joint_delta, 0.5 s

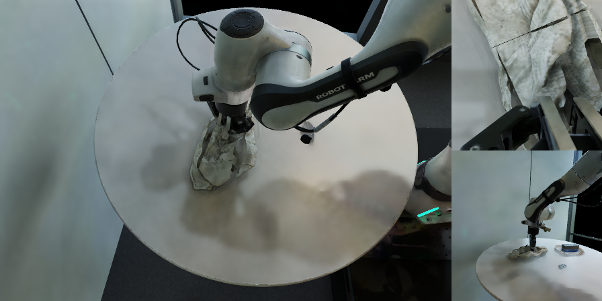R joints -4 8 -2 -120 -2 133 -60, 586 -61 42, 7 -2 -100, -82 57 -7, 18. Camera 551 349 717, 4 -45 -89, -100 -9 0

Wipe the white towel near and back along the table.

R513761515892513355534482
